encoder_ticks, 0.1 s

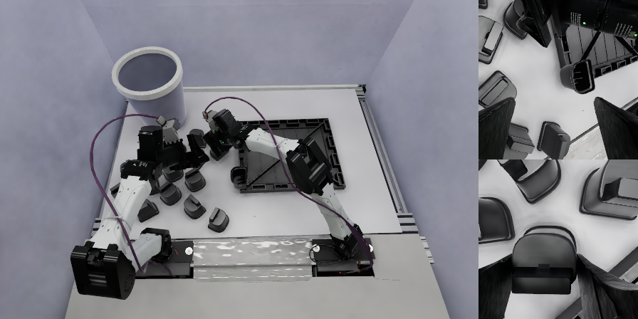R joints 46 134 107 -19 -2 1, 408 126 55, 46 52 -73, 72 -69 -3, 62. L joints -8 59 46 -28 26 -21, 269 186 196, 62 -53 -58, -19 -82 54, 86. Camera -169 45 960, 49 0 -87, -2 -100 -1
2571,3570,3267,1835,2023,2063,62,1960,2719,2573,1730,2348,1813,86

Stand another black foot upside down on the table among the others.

2565,3567,3264,1837,2029,2055,21,1960,2719,2573,1730,2348,1813,86
